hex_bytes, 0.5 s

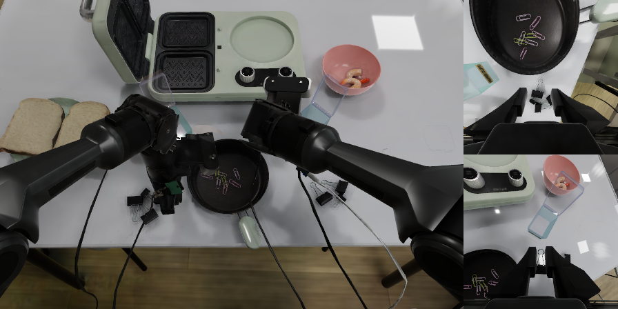R 121 582 343, 34 84 42, 93 -25 -26, 13. L -112 620 264, -1 100 -1, 14 -1 -99, 41. Camera 680, 0 88 47, 100 0 0

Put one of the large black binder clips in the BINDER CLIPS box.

91D7D780B7B0977B9AFFF800800800800800800851
